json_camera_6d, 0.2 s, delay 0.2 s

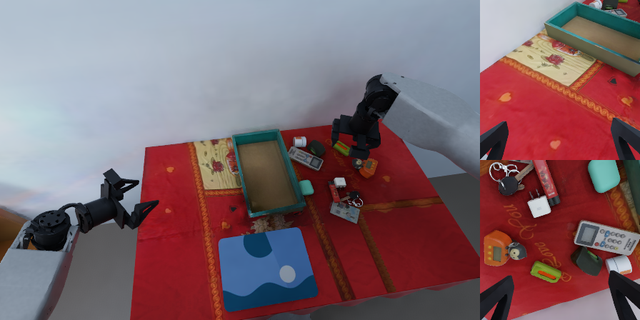R 330 -44 727, 1 55 84, -96 -22 16, 82. L -259 90 644, 60 -26 76, 73 57 -38, 90. Base. Head -8 56. Camera 775, -1 -54 -84
{"right": {"position": [0.330, -0.044, 0.727], "rotation": [-0.271, 0.809, -0.522, -0.962, -0.220, 0.159], "gripper": 0.082}, "left": {"position": [-0.259, 0.090, 0.644], "rotation": [0.329, -0.783, -0.528, 0.730, 0.566, -0.384], "gripper": 0.090}, "base": [0.000, 0.000, 0.000], "head": [-0.143, 0.977]}

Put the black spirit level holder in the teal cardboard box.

{"right": {"position": [0.321, -0.064, 0.819], "rotation": [-0.657, 0.638, -0.401, -0.753, -0.546, 0.366], "gripper": 0.081}, "left": {"position": [-0.259, 0.090, 0.644], "rotation": [0.329, -0.783, -0.528, 0.730, 0.566, -0.384], "gripper": 0.089}, "base": [0.000, 0.000, 0.000], "head": [-0.143, 0.977]}
